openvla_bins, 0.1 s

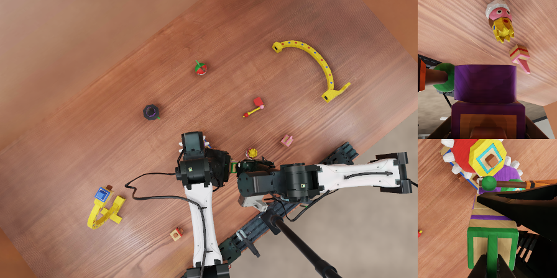R 87 81 1007, -48 -14 87, -87 -4 -49, 5. L 61 78 1057, 55 -2 84, 11 -99 -9, 31. Camera 1273, 0 -9 -100

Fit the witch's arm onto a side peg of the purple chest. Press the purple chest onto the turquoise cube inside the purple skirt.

128 128 126 128 126 129 0 126 128 130 127 125 128 0
